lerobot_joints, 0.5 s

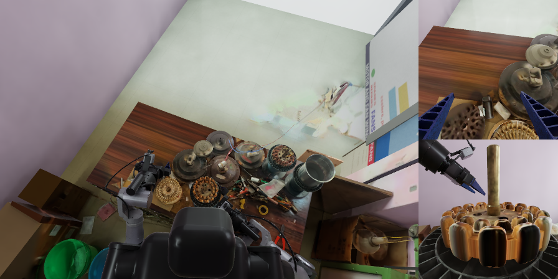R joints 0 -42 47 -101 -11 -33 -81, 303 -22 156, 61 78 13, 79 -61 0, 102. L joints -8 9 7 -137 14 84 92, 439 220 210, 80 -11 -59, -15 -99 -1, 103. Camera 58 -32 1267, 44 0 -90, 3 -100 2
{"right_j1.pos": 0.3, "right_j2.pos": -42.4, "right_j3.pos": 47.0, "right_j4.pos": -100.8, "right_j5.pos": -10.5, "right_j6.pos": -32.8, "right_j7.pos": -80.8, "right_grip.pos": 99, "left_j1.pos": -8.2, "left_j2.pos": 8.9, "left_j3.pos": 6.6, "left_j4.pos": -137.4, "left_j5.pos": 13.5, "left_j6.pos": 83.7, "left_j7.pos": 92.5, "left_grip.pos": 100}

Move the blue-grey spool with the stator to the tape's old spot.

{"right_j1.pos": 0.8, "right_j2.pos": -41.9, "right_j3.pos": 46.6, "right_j4.pos": -101.3, "right_j5.pos": -10.5, "right_j6.pos": -32.2, "right_j7.pos": -81.1, "right_grip.pos": 95, "left_j1.pos": -8.2, "left_j2.pos": 8.9, "left_j3.pos": 6.6, "left_j4.pos": -137.4, "left_j5.pos": 13.5, "left_j6.pos": 83.7, "left_j7.pos": 92.5, "left_grip.pos": 100}
